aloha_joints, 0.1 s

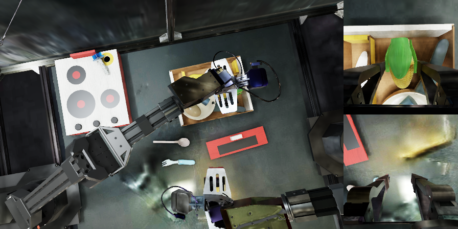R joints 7 22 -1 0 69 16, -51 -31 93, 0 0 -100, -99 17 0, 33. L joints 24 57 -51 -10 62 25, 224 -147 40, 0 -40 -92, -100 -1 0, 48. Camera 131 54 767, 7 -2 -100, -19 -98 0
[0.413, 0.986, -0.889, -0.167, 1.085, 0.435, 0.74, 0.118, 0.377, -0.025, -0.004, 1.211, 0.280, 0.51]

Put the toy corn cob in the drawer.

[0.422, 0.981, -0.864, -0.180, 1.048, 0.445, 0.08, 0.118, 0.377, -0.025, -0.004, 1.211, 0.280, 0.49]
